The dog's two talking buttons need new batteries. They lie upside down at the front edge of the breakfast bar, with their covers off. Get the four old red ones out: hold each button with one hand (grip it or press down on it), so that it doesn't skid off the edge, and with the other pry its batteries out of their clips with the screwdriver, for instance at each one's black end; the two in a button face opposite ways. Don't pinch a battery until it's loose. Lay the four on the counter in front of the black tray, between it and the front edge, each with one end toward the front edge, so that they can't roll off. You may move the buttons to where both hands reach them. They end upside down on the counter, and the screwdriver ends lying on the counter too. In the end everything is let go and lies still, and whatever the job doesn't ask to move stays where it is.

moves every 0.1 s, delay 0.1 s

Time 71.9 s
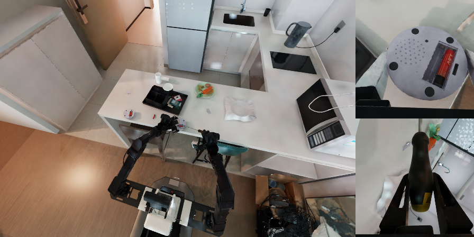C559 R540714357498550587461420545028 L502748391576547546532534412089

R476492501498502493490
R483497502498502494490
R487498502499501495490
R488498502499501496490
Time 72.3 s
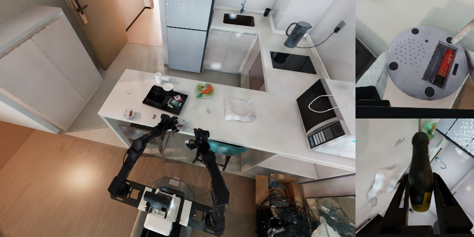C559 R532709356506551586454425547028 L502748391576547546532534412089

R491499501499501497490
R493500502
R499505502
R503508502
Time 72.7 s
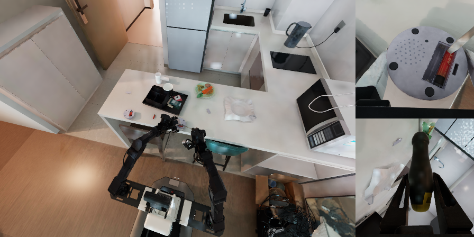C559 R528707356508550586452426547028 L502748391576547546532534412089

R503509502
R503508501
R503504501
R503501501
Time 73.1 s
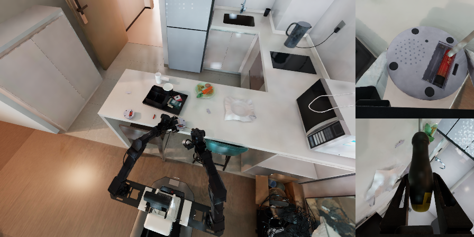C559 R529711357508551585452427548028 L502748391576547546532534412089

R502501500
hold
hold
hold
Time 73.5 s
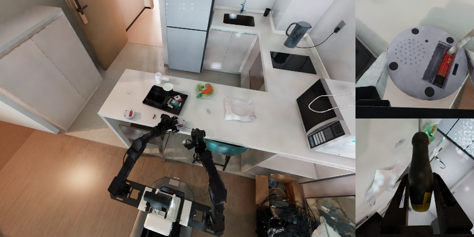C559 R529711357508551586452427548028 L502748391576547546532534412089

hold
R503502499500501499490
R505505497500501498490
R505506498
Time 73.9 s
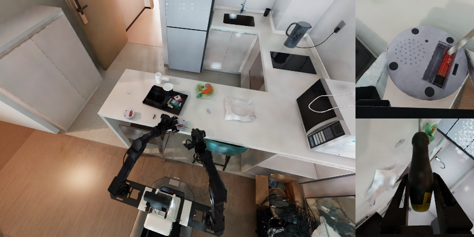C559 R529712357508551586451427548028 L502748391576547546532534412089

R504506500499501498490
R503506502
R504506503
R505508504
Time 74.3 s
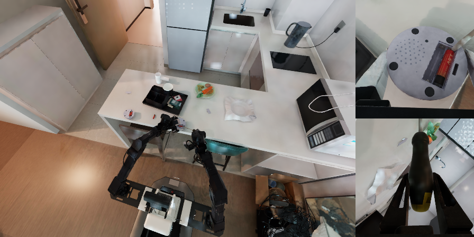C559 R531713356510551586450428548028 L502748391576547546532534412089

R505509504
R500509504
R498509504
R495507504
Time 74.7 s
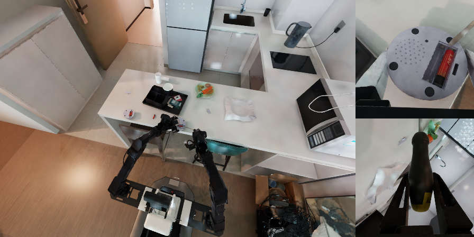C559 R532714357510550586450428548028 L502748391576547546532534412089

R494506504
R501509503499499504490
R509511502500497508490
R516515502501496512490
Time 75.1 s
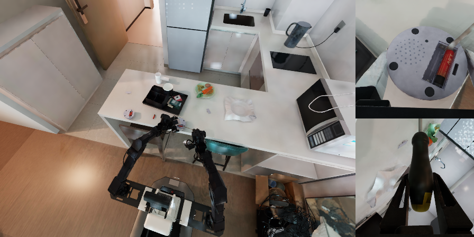C559 R531716359507551586451427548028 L502748391575547546532534412089

R518514501502497513490
R518516502501497513490
R518516503501496513490
R517519504501496513490
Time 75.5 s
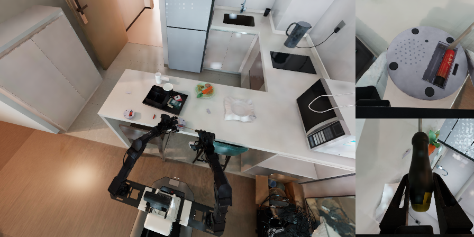C559 R538722360493549587463418543028 L502748391575547546532534412089

R516521504501496513490
R515522505501496513490
R514522505500497512490
R510519504499499508490
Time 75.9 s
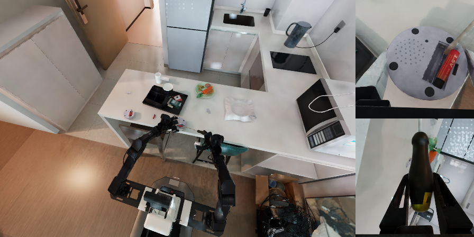C559 R543728361478543587476411538028 L502748391575547546532534412089

R507511501499500503490
R505504498
R507501496
R509499495
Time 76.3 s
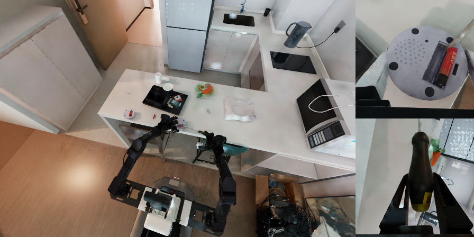C559 R546731361475542587480410538028 L502748391575547546532534412089

R507500496
R506496496
R507492496
R506492497
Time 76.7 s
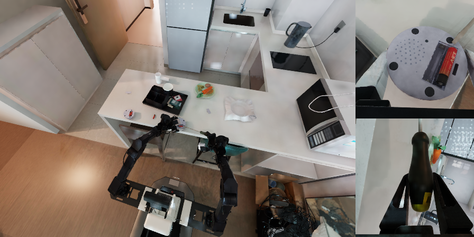C559 R549730360476543587480410539028 L502748391575547546532534412089

R503494499
hold
hold
hold
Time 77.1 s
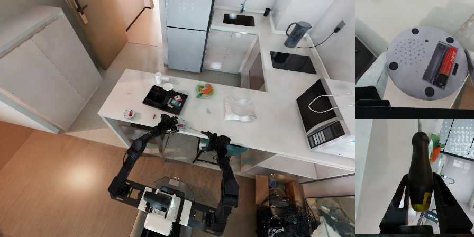C559 R550728359476543587480410539028 L502748391575547546532534412089

R506494497
R513487493
R520484493 L498495501499498499490
R521485494 L495490502499495498490
R513494497 L491486504499491496490
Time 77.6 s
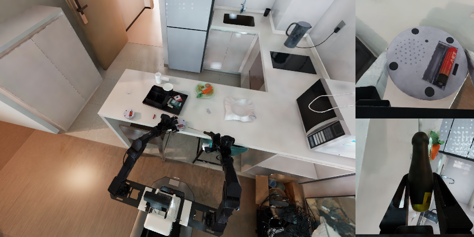C559 R555725357475544587480410539028 L501748391575547546534533412089

R504501500 L488483505500488494490
R499502501 L484486506500486493490
R498501501 L482491506499485493490
R499502501 L481495506498484493490
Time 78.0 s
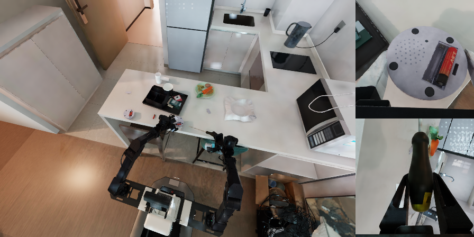C559 R557723357476543587480410539028 L496744394569543558552527419089

R499503500 L480496506498484492490
R499503500 L480496506499484492490
R499502501 L480496506499484493490
L480495507499484492490
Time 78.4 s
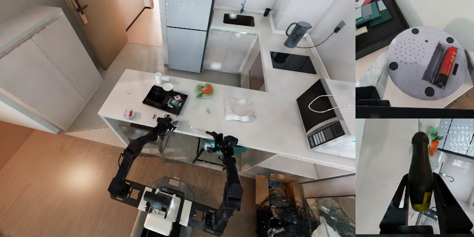C559 R557723357476543587480410539028 L489744396558539572572518433089

R499502501 L480494507499483491490
R499502501 L479495507499483492490
R499503500 L478496507499484492490
R499502500 L480500507499485493490
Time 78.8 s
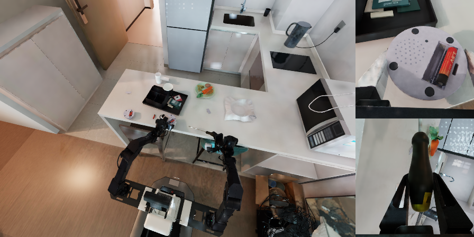C559 R557723357476543587480410539028 L480744399543536583587507452089

R499502501 L483503506499488495490
R499502501 L488504504499492497490
R499502501 L491506504500495498490
R499502501 L492507504500496498490
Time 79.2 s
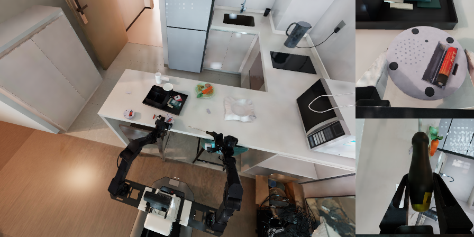C559 R557723357476543587480410539028 L475745401533535588594501465089

R499502500 L492508503500496499490
R499502500 L493507503500497499490
R500502501 L494506503499497499490
L494504503
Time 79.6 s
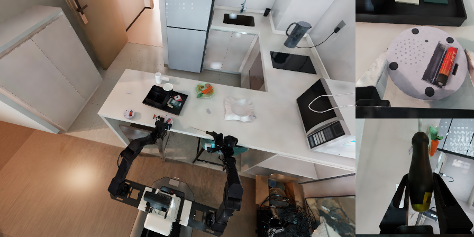C559 R557723357476543587480410539028 L473748401530535589595499468089

R499503500 L498500501
R500502500 L500498500501500500490
R500502501
hold
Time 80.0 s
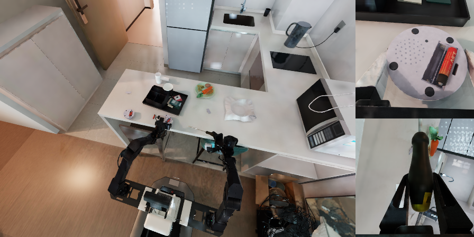C559 R557723357476543587480410539028 L473748402529535589595498469089

R499503500
R499502500
hold
hold
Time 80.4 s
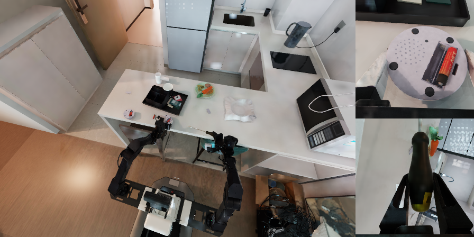C559 R557723357476543587480410539028 L473748402529534589595498469089

R500502501
R500502500
R500502500
R500502500
R500502500
R500502501
hold
R500502500
hold
R500502500
R500502500
R500502500
hold
L500500500500500500514
L500500500500500500513
L500500500500500500511
hold
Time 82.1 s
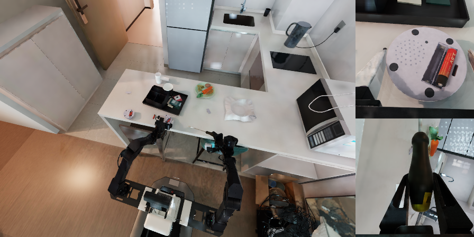C559 R557723357476543587480410539028 L473748402529534589595498469100

hold
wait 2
L500489498499502501500
L501477496498504502500
L502472496499506502500
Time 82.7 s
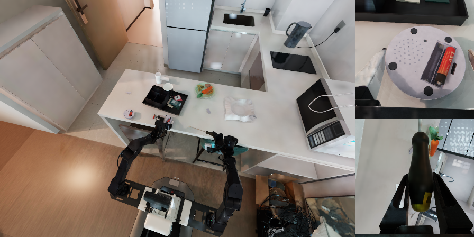C559 R557723357476543587480410539028 L473747401531536588594500467101

L502475497499508502500
L503487498496511505500
L505494499495513506500
L505497499495513506500
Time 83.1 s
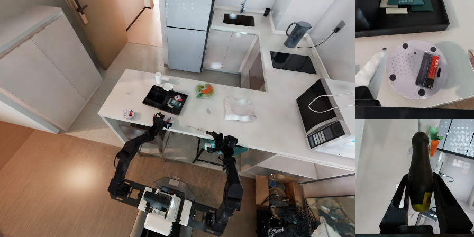C559 R557723357476543587480410539028 L475739399541541581588503453101

L505499499495512506500
L503502501496508504500
L504502501496508504500
L505502499495511506500
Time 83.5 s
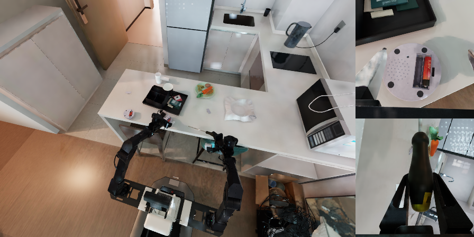C559 R557723357476543587480410539028 L478738398551549571579507439101

L504501500496508504500
L501500502498502501500
L500502501
L500503500
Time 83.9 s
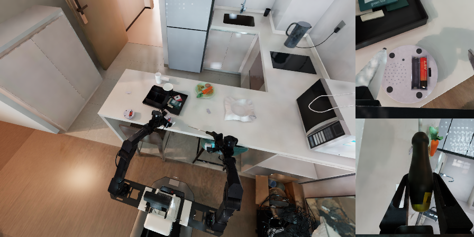C559 R557723357476543587480410539028 L479737398554553565573508432101

L500502500
L500502500
L500502500
L500503500
L500503500
L500502501
hold
L500502500
L499502500
hold
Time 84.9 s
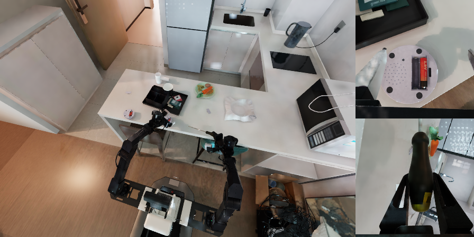C559 R557723357476543587480410539028 L479737398554553565573508432101

L499508501500500501460
L498514502500500501460
L498513501500500501460
L498513501500499501464
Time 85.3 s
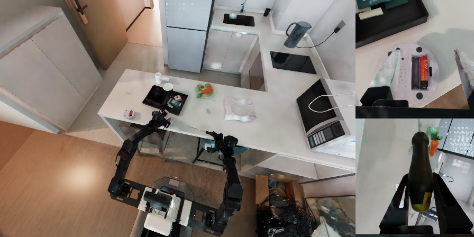C559 R557723357476543587480410539028 L479740398554554565573508432060

L498510502500499500476
L499509501500500500491
L499510501
L498510501
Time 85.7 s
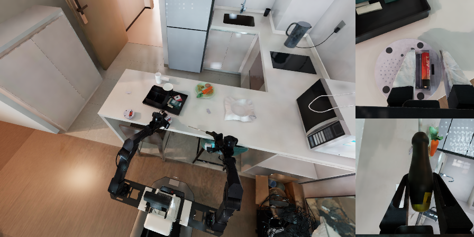C559 R557723357476543587480410539028 L479743398554553565573509433030

L498510501
L499506501
L500502500
L500502500
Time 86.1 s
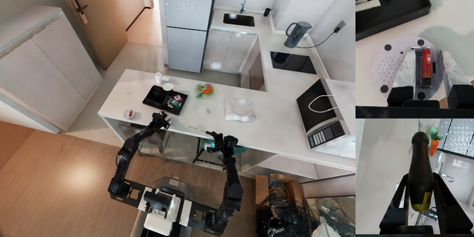C559 R557723357476543587480410539028 L479745398554553565573509433030

L500502501
L500503500
L500503500
L500502500
hold
L500502500
L499503500
L499503500
hold
L500502500
hold
hold
L500502500
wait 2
L500501500499500500477
L500501500499500500477
L499502500499500500489
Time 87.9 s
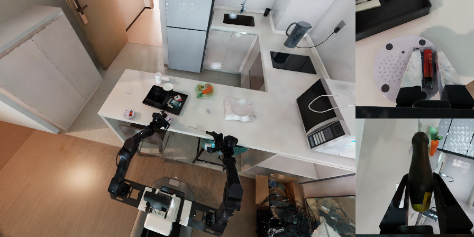C559 R557723357476543587480410539028 L479745398554554565573509432013

hold
hold
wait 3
L498492501500499500500
L497484501500498500500
